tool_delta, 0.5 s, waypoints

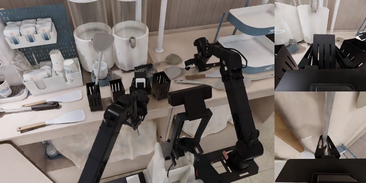R 369 751 878, 6 88 47, -18 -45 87, 11. L 15 657 673, -1 -8 100, 100 -1 1, 61. Camera 769, 0 74 67, 100 0 0

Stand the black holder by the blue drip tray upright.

R500500500500500500489 L477501467500490501494
